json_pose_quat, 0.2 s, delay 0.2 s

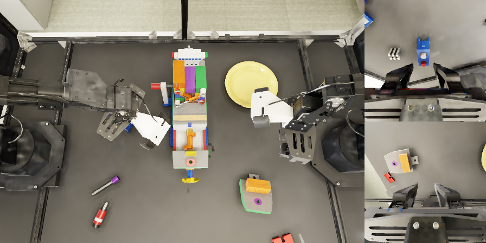R -4 -239 140, -22 4 -97, 95 -21 -23, 42. L 96 190 88, 17 29 -94, -86 51 0, 48. Camera -119 9 684, 32 0 -95, -1 -100 -1
{"right": {"position": [-0.004, -0.239, 0.140], "rotation": [0.088, -0.775, -0.622, 0.074], "gripper": 0.042}, "left": {"position": [0.096, 0.190, 0.088], "rotation": [0.149, -0.486, 0.857, 0.087], "gripper": 0.048}}

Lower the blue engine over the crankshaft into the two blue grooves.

{"left": {"position": [0.102, 0.199, 0.059], "rotation": [0.154, -0.488, 0.854, 0.092]}}
